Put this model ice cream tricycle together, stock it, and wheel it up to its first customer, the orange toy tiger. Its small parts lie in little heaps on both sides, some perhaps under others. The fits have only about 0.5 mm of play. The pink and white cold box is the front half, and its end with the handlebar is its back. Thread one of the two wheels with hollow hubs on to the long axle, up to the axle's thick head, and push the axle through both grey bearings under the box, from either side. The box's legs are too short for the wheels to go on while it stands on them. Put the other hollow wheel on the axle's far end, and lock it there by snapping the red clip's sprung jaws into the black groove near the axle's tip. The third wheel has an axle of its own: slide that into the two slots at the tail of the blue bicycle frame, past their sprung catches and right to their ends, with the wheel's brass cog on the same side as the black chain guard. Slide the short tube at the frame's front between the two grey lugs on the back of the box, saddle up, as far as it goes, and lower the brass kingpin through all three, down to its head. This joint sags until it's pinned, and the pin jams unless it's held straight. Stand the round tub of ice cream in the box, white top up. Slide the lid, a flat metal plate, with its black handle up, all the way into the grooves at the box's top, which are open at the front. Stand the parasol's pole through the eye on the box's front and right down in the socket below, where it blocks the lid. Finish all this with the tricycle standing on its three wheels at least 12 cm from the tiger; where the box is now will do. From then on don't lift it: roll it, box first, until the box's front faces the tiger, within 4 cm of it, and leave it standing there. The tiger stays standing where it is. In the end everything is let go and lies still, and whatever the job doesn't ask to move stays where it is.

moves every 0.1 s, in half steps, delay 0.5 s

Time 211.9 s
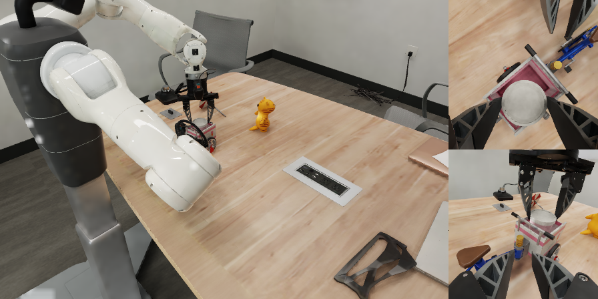C536 R469663491498537593599488508022e483595366 L476661518503597478401500484056e407555534

R506486506495492482500 L457518556505484504490
R507482507495490482500 L450524570506480506490
R506486506497492488500 L473512543504486502490
R506486506496494486500 L474510541503488501490
R506486506495492482500 L467512552504484502490
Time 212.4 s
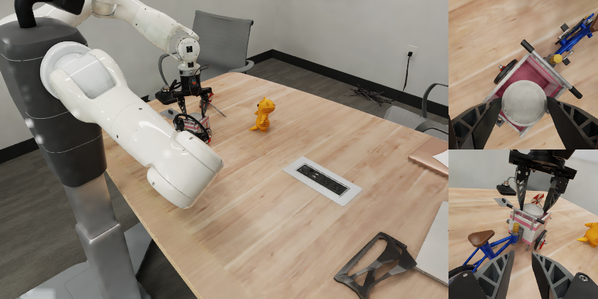C536 R470661491497542591596475515022e484593366 L471662529506598481404500473056e401556539

R507482507495490482500 L455516567505480504490
R506486506496494486500 L464518547503486505490e473514517
R506484506498494485500 L456522547503486505490e473518517
R505486504495492482500 L451528550502484506490
R508484505494492480500 L440532562504480510490
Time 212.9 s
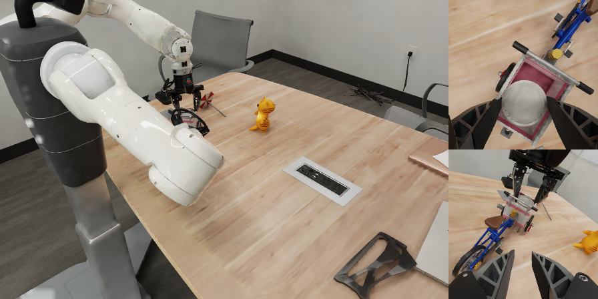C536 R471659492497548588590463523022e485592367 L463666542506599485408500460056e395556543

R504486507497494488500 L445534544504486510490
R504486507497492488500 L438538544502486511490
R500500500500500500500 L500500500500500500490
R500500500500500500500 L500500500500500500490
L501504480
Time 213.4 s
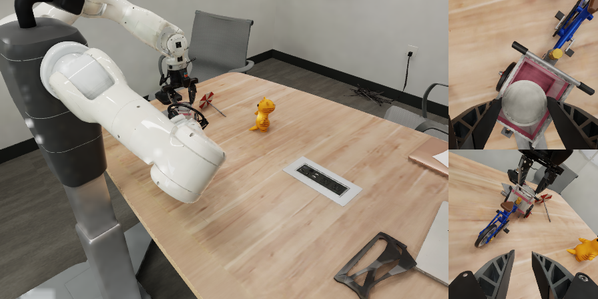C536 R472657492499553585582451531022e485591367 L458665556509599489415502448055e388557546

hold
R501496502
R501496502
hold
hold
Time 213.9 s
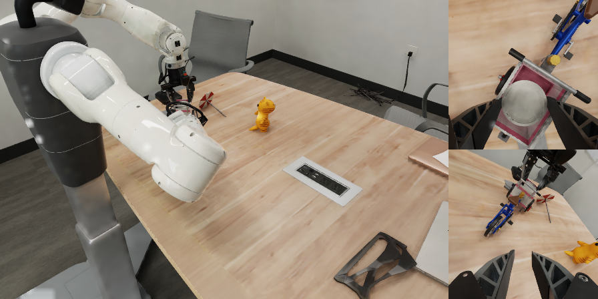C536 R472656492499555584578448535022e486591367 L456666559509599490416502445056e387558547

hold
hold
hold
hold
L500502500500500500514
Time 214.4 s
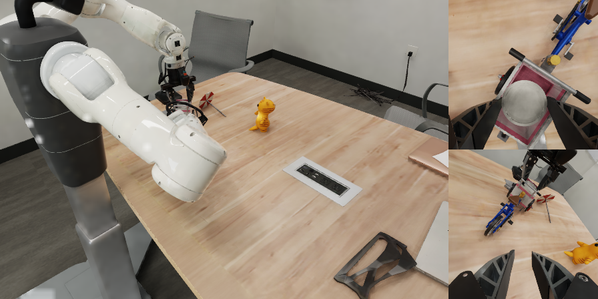C536 R473656493499555584578448535022e486590367 L456666559509599490417502444056e387558547

L500502500500500500506
hold
hold
hold
hold
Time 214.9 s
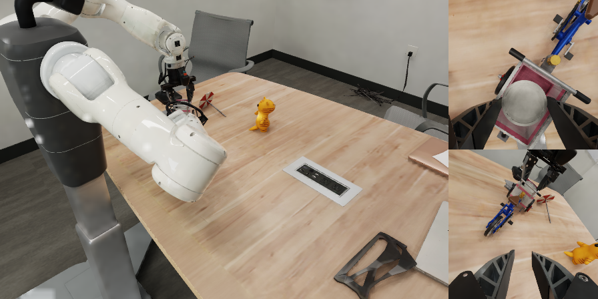C536 R472656493499555584578448535022e486590367 L456666559509599490417502444056e387558547

L501482502
L500468500
L501460502503506501500
L501462502503512501500
L502478503506524501519
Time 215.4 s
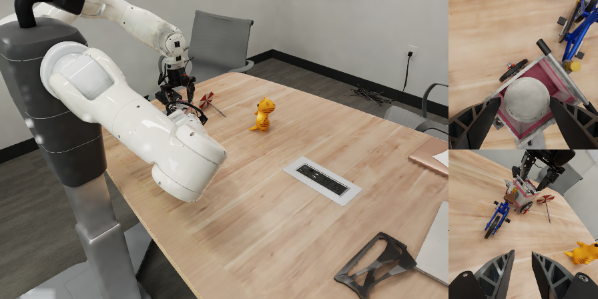C536 R473656493499555584578448535022e486590367 L456666559509599490417502444062e387558547

L500494504508532505519
L498500504509534506511
L500498507509534504500
L499496506509534504500
L498498504509534506500
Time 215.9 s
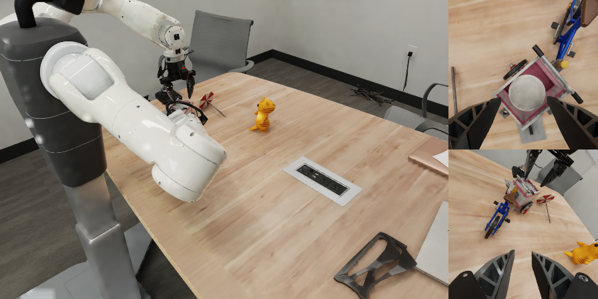C536 R473656493499555584578448535022e486590367 L456659559508599491413502450065e386553546

L499498503509534506500
L500498504509534504500e503500498
L500498504506518501500e497502502
hold
hold
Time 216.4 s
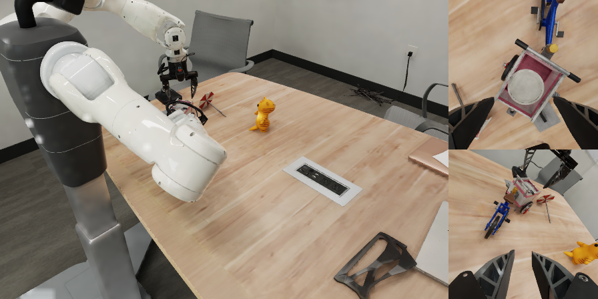C536 R473656493499555584578448535022e486590367 L455658560502600498402501480079e389551544

hold
hold
L501500494500514500500
L501500490498530501500
L500498488498534501500
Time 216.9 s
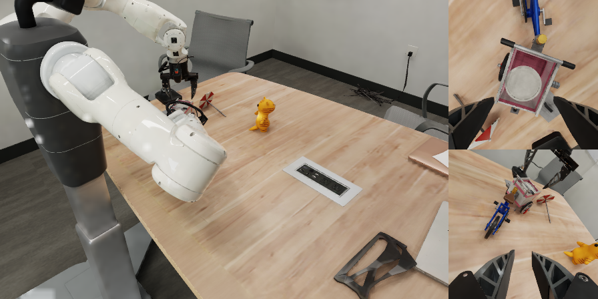C536 R473656493499555584578448535022e486590367 L455658561499600503400499497079e391551543

L499498491500532500500
L500514493502528499500
L500530496500524500500
L497524495498512501500
L497520499
L501520502
L499522503
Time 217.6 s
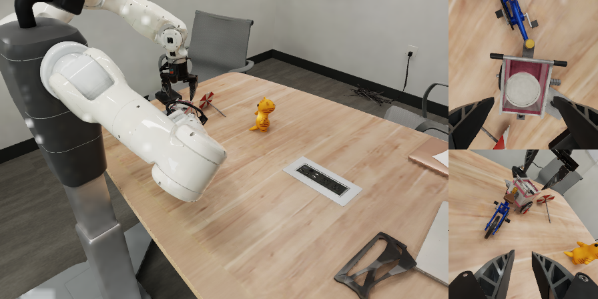C536 R473656493499555584578448535022e486590367 L456658559500600502403499522079e391550543

L499516503
L499512503
L501512502
L501512502
L499512503
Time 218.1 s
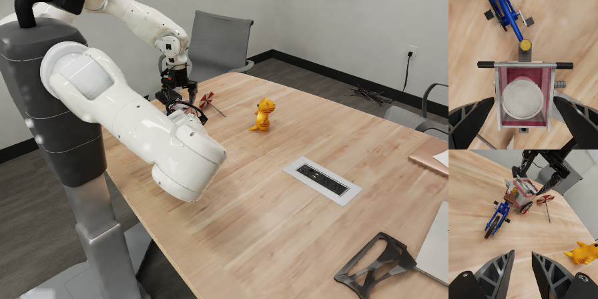C536 R473656493499555584578448535022e486590367 L455664558500600501405500530079e392553544

L500512504
L500508504
L499506503
L501504502503502501460
L501502502503502501460
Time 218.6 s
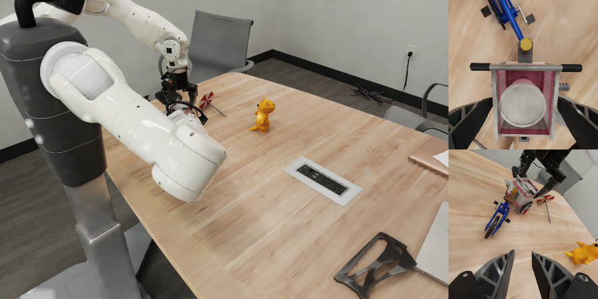C536 R473656493499555584578448535022e486590367 L455667558500600501404500530079e393555544

L500500500500500500460e495506503
L499500503500500500460e495506503
L499500503500500500460
hold
hold
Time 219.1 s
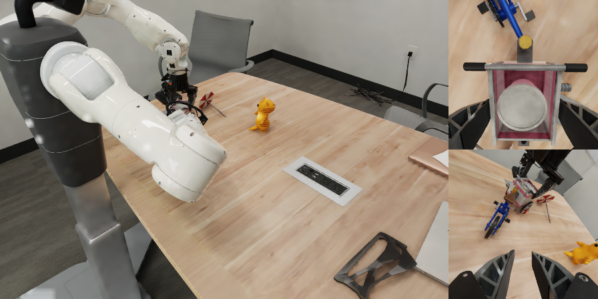C536 R473656493499555584578448535022e486590367 L455669558500600502405499530070e393556544

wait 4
L500496500
L500490500
L512492492500504500490
L525494484500508500490
L539496475499514498490
L544496472499516498490
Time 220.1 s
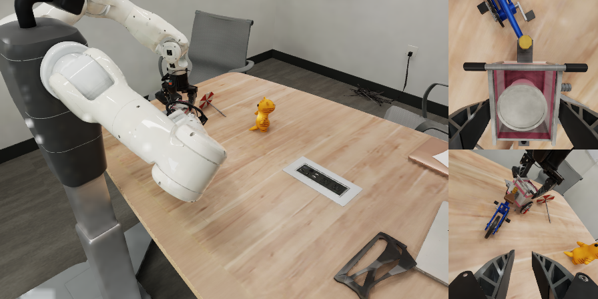C536 R473656493499555584578448535022e486590367 L455669558500600502405499530070e393557544

L549496469501516497490
L553496464501518497490
L553496457499522498490
L552496452499522498490
L551498446499522498490
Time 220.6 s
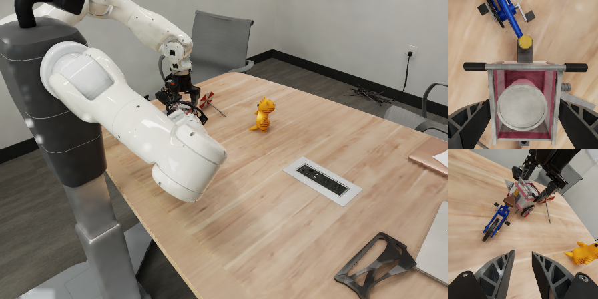C536 R473656493499555584578448535022e486590367 L459668555499600502407498537070e397557542

L550498442499524498490
L546496438499524498490
L540496436499522498490e525512479
L535496435499522498490e521512482
L531498433499522498490
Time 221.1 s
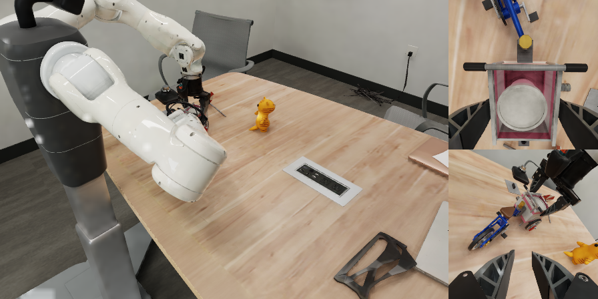C536 R473656493499555584578448535022e486590367 L471668545499600502415498553070e405559537

L526496436499522498490
L517496442499520498490
L510498463500512500490
L508496469500510500490
L509496470499510498490
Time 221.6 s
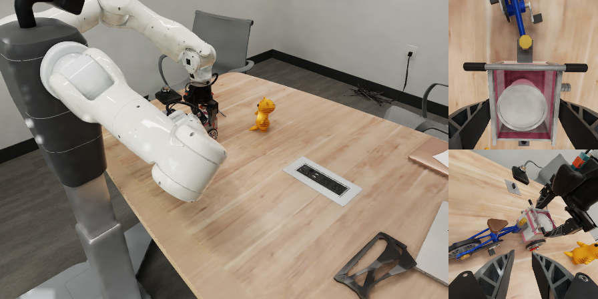C536 R473656493499555584578448535022e486590367 L481668530500600502428499570070e412562531

L508496469499510498490
L505496478
L504494481499504498490
L505494482499504498490
L505496482499506498490
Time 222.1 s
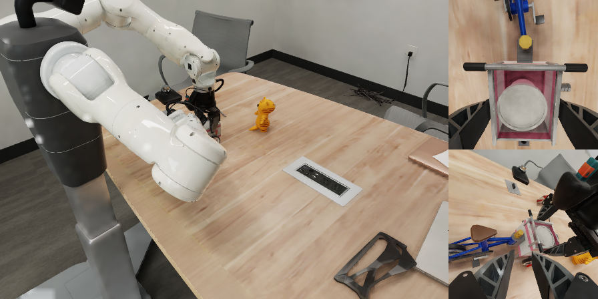C536 R473656493499555584578448535022e486590367 L484669519501600503438498579070e416562527

L506496484
L505496485500504500490
L505500490
L504504495
L503504498
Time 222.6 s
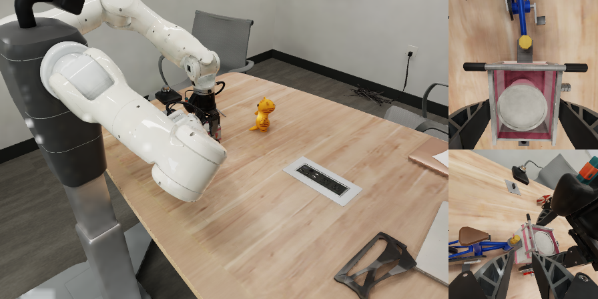C536 R473656493499555584578448535022e486590367 L484669514501600502442499582070e417561526

hold
L502502496
L501502494
L500500496
L500500496
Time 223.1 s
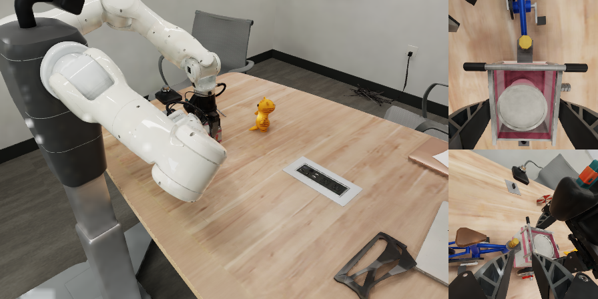C536 R473656493499555584578448535022e486590367 L484669513501600502444499583070e418562525

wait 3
L499500498500500500514
L499500498500500500511
L500500500500500500509
hold
hold
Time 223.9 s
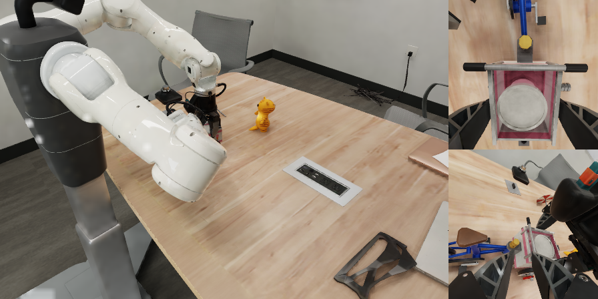C536 R473656493499555584578448535022e486590367 L485669513501600502444499583070e418562525

hold
hold
L500470500
L500440500
L503446501
